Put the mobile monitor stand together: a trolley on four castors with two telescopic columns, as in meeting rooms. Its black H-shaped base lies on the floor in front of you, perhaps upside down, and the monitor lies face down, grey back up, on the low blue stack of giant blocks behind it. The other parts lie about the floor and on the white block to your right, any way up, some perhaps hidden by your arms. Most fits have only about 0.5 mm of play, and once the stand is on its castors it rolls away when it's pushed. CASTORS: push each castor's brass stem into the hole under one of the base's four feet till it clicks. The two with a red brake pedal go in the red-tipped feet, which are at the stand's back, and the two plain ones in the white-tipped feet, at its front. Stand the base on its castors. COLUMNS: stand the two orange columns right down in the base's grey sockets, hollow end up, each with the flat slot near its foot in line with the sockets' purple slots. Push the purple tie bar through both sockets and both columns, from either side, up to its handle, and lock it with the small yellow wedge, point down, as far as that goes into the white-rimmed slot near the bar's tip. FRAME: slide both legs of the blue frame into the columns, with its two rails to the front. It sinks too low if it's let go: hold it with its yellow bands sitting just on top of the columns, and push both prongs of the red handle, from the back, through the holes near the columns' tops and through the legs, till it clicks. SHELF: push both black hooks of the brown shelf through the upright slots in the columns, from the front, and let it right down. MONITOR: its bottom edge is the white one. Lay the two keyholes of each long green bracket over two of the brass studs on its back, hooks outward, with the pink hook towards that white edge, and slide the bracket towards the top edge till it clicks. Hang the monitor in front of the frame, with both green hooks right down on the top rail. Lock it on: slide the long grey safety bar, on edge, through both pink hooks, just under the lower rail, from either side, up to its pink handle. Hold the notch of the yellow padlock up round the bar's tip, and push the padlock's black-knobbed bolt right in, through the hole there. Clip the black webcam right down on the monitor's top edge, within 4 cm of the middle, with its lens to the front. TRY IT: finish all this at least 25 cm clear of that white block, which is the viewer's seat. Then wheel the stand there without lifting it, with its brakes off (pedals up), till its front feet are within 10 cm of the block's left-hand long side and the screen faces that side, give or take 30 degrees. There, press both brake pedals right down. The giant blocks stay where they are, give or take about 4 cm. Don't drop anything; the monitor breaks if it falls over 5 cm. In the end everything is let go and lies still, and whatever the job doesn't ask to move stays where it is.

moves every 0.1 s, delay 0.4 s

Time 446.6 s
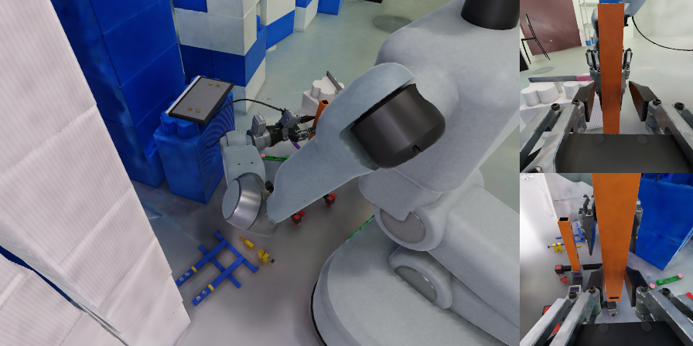C549 R546688462417543464457492590024e677604458 L547678461590504543543510410043e495643346

L487499480492486501500
L486495478493485501500
R499506487499498498490 L484495481494486502500
R498513473499497497490 L488495482494489501500
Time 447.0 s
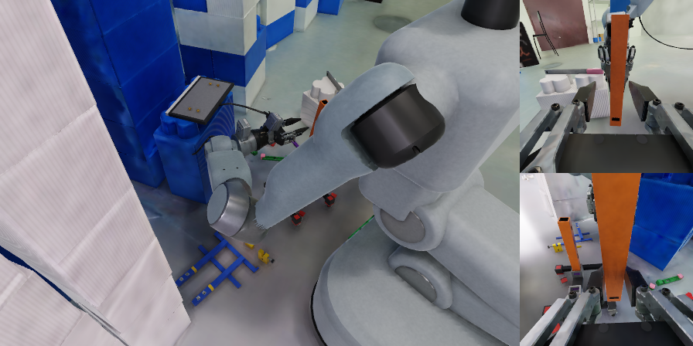C549 R546688461417543464457492590024e677604458 L535678457584508554554505416043e489640336

R497515467498496497490 L489495486495490501500
R498517466497496497490 L489497489495490501500
R498517466498496496490 L492499492495490501500
R498516466498497496490 L493499493495490501500
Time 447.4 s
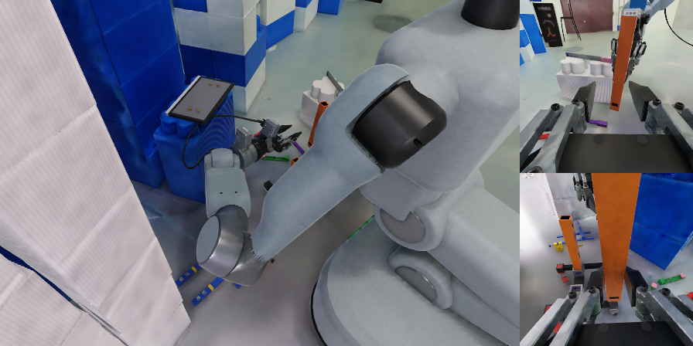C549 R546690457418544463455493589024e677605458 L529676451571515568569499428043e487636316

R498515471498497497490 L499502501496493500500
R500515476498497498490 L504503508498495500500
R500513481498498498490 L505504511498496500500
R501512485499499498490 L505505508498498500500
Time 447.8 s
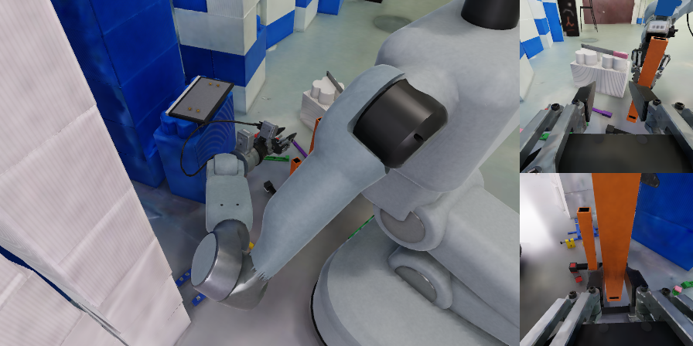C549 R544696445423547458451497587024e675610457 L524676448560522577580495440043e487634306

R501508490 L504504505
R502508494499499499490 L501503502
R502509496 L500503500
R502510497 L500502499
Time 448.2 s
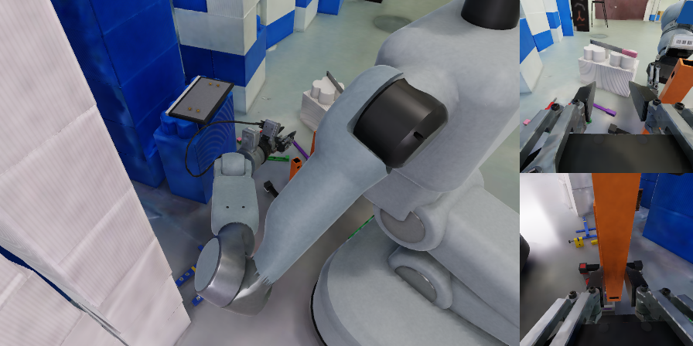C549 R543701437425548455448500586024e673613456 L525677452555524580583494445043e488634305

R501509498 L500502499
R501509498 L500502499
R502509498500500499490 L500502499
R502507498e500506495 L500502499
